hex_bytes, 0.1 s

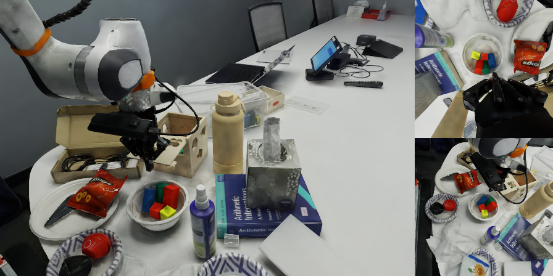R -162 431 569, 1 100 -1, -94 1 35, 0. Camera 558, -2 53 85, 100 4 0

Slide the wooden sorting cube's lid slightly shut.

7E1800800800800800FFF
